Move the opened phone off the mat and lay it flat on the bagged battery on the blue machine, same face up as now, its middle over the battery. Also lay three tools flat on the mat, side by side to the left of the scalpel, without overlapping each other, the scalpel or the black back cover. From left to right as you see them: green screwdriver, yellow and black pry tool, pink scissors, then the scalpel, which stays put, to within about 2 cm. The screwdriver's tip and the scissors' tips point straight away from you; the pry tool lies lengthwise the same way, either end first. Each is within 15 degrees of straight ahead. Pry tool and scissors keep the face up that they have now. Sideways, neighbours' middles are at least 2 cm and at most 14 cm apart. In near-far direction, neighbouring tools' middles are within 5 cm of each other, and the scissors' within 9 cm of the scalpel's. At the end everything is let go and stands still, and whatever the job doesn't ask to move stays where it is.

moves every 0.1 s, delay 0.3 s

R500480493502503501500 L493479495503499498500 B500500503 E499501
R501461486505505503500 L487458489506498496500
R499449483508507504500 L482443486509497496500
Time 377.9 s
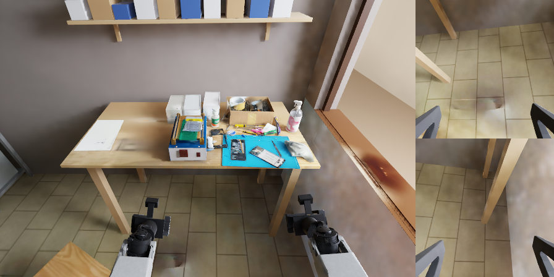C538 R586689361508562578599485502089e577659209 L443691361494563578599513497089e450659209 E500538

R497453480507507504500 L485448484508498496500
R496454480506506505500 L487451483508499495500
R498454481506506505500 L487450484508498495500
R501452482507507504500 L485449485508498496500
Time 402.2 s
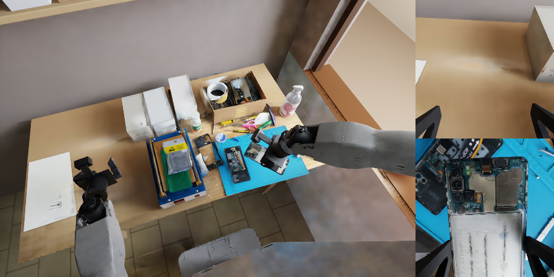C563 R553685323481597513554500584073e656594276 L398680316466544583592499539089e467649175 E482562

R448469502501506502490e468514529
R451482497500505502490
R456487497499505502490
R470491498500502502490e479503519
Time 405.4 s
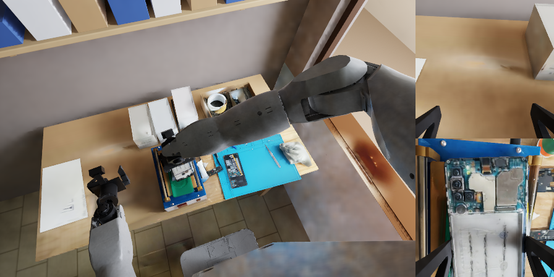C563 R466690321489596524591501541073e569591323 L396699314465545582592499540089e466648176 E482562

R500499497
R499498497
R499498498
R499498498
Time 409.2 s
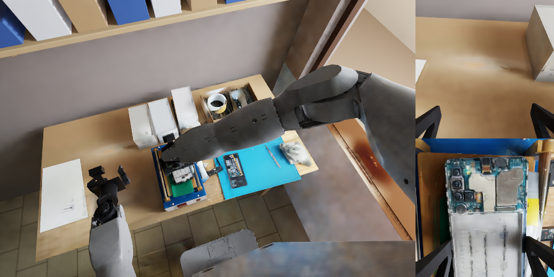C563 R466696320491597524593500538073e567595320 L396699314465545582592499540089e466648176 E482562

R500504499e503507495
R500500500
R500500500
R500499502
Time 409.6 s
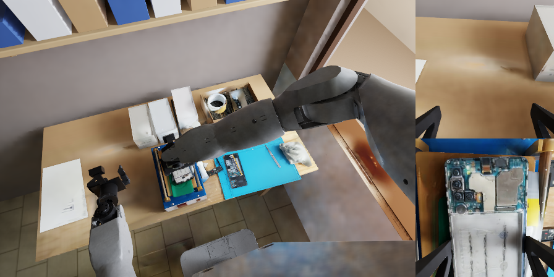C563 R465696321490596524592500538073e567596320 L396699314465545582592499540089e466648176 E482562

hold
hold
hold
hold
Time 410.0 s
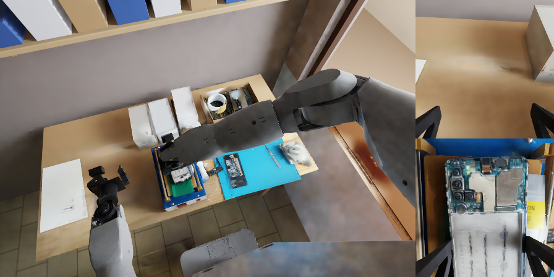C563 R465696321490597524592501538073e567597319 L396699314465545582592499540089e466648176 E482562

R501500500501500500515
R500499500501500500515
R500499500500500500512
hold
hold
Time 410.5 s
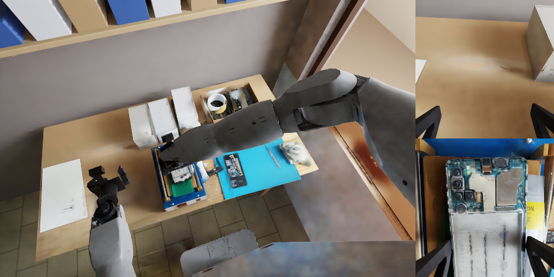C563 R465696321490597524592500538085e567597319 L396699314465545582592499540089e466648176 E482562

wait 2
R499488499500498500500
R500476499500495500500
R502466503500489500500
R505464507500484500500
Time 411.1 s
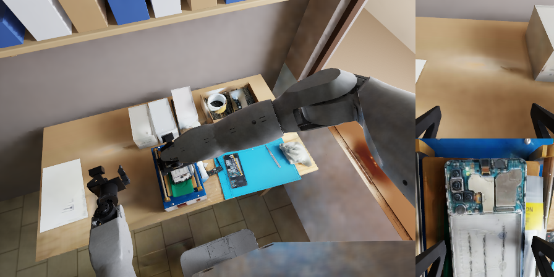C563 R465696321490597524592500539087e568595321 L396699314465545582592499540089e466648176 E482562

R521478515501485499500e535493502
R533491518501486498500e543503496
R537504511499491497500
R541511506497491495500
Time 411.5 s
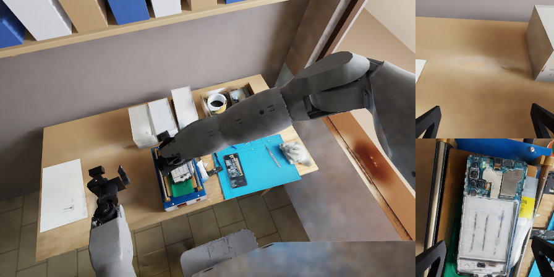C563 R466683322485596522581499558087e573589324 L396699314465545582592499540089e466648176 E482562

R536503510498488497500e538507491
R529497513500489498500e536512487
R534499515499490498500
R544509509498488495500
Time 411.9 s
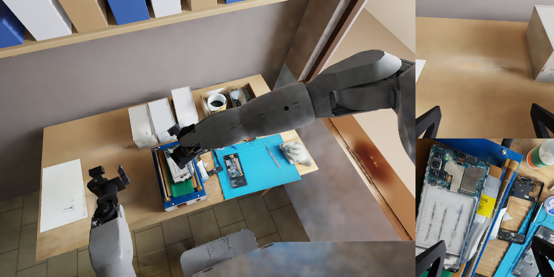C563 R480685326487597518570496571087e586589323 L396699314465545582592499540089e466648176 E482562

R537505512499490496500e533504488
R531499515500489498500e532506486
R534501515500488498500
R538510505498490496500
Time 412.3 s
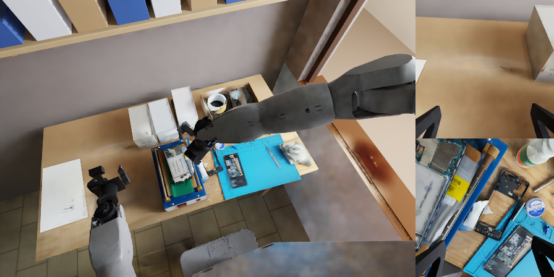C563 R492685332488598515557494582087e598589320 L396699314465545582592499540089e466648176 E482562

R536506513499490497500e524494493
R534504516500487497500e523494493
R529503514500490497500
R531506514500490497460
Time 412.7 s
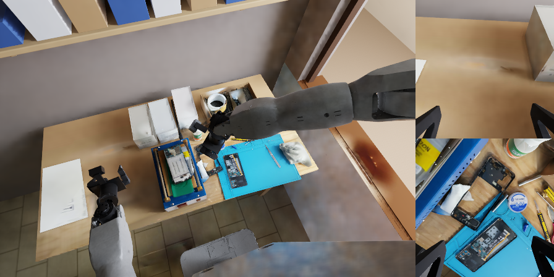C563 R504687336488599511542495591087e608588318 L396699314465545582592499540089e466648176 E482562

R533507515500488497460
R528503517501491498470e516496493
R527503520501490498490e516500491
R532513513499488498500
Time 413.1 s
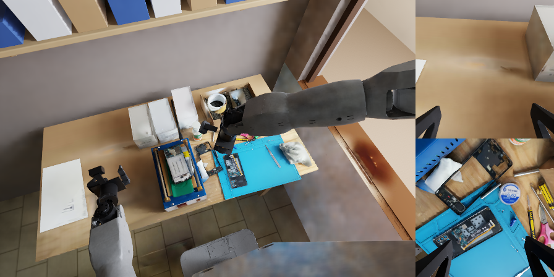C563 R514690339489599508524495597052e613585317 L396699314465545582592499540089e466648176 E482562

R534518503498490496500
R529511512500490497500e510497495
R527509517500487498500e510501493
R524508515501491498500
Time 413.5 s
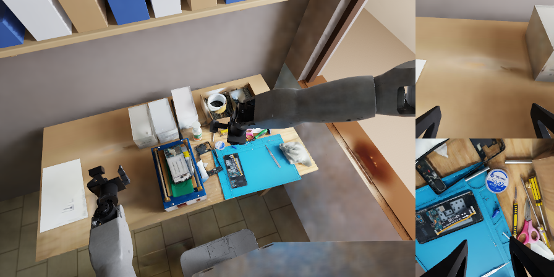C563 R526695344492600505508495600042e618582316 L396699314465545582592499540089e466648176 E482562

R530513510500491497500
R531514511499487497500
R525511510499490498500
R529512512500490498500e509506491
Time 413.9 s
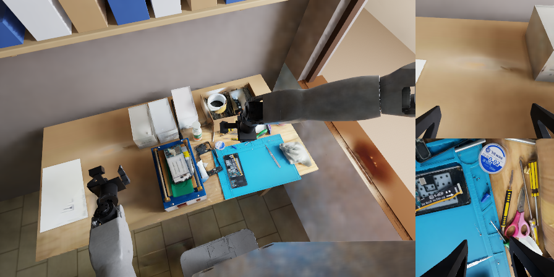C563 R533697351492600505491494599042e621582315 L396699314465545582592499540089e466648176 E482562

R532514510499487497500e510507490
R530516505499491497500
R529514508499490497500
R530514510499486497500
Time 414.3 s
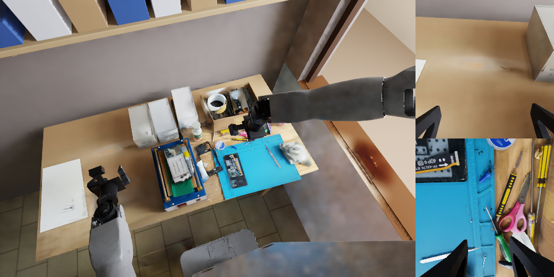C563 R543702356494600504472495596042e623582313 L396699314465545582592499540089e466648176 E482562

R525509512500490498500e507511489
R525511513500491498500e506516487
R526517510499489498500
R532523502497490496500
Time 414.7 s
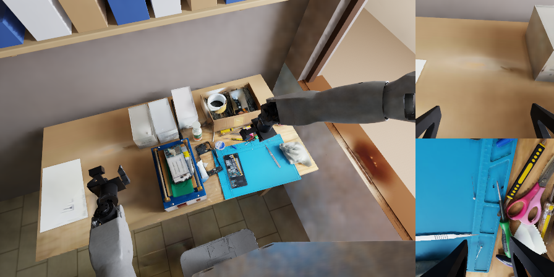C563 R554708360498600502457497590042e624585311 L396699314465545582592499540089e466648176 E482562

R520514499498495497500
R505507507e498517490
R495507511e494523489
R496512509500499501500e491523490
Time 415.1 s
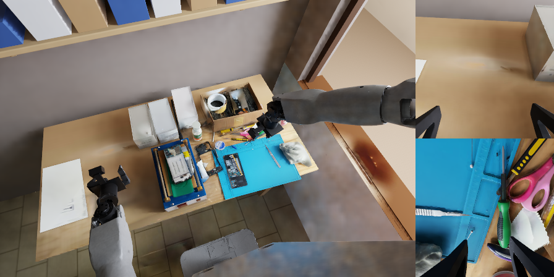C563 R565715363501600500446500584042e625589309 L396699314465545582592499540089e466648176 E482562

R504519497
R506517492497499498500
R503509500
R499504505e494512494
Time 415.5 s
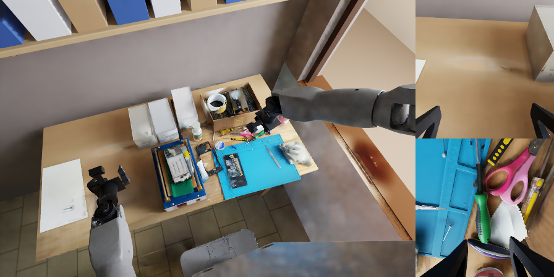C563 R561715369498600503445497583042e622595307 L396699314465545582592499540089e466648176 E482562

R497503507e494513493
R499507503
R504509495
R503506494
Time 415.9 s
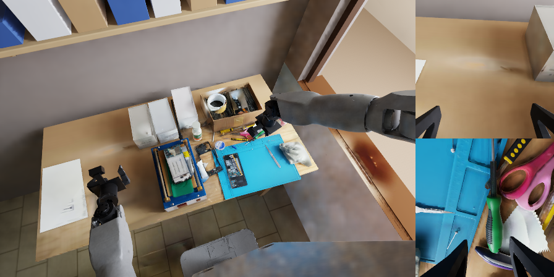C563 R560717372499600503445497583042e620598305 L396699314465545582592499540089e466648176 E482562

R502501498
hold
hold
hold
